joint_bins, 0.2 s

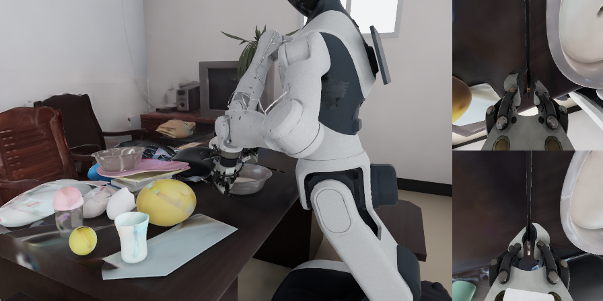R joints -152 84 117 -98 -74 -32 -20, 284 -95 55, -30 9 -95, 28 96 0, 5. L joints 102 -35 -74 -129 48 7 -68, 251 250 53, 22 -15 -96, -54 -84 1, 6. Camera -256 1226 493, 44 -86 -26, -89 -46 0

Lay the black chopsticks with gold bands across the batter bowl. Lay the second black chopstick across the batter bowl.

143 122 132 117 134 125 127 0 131 133 115 115 116 135 118 0
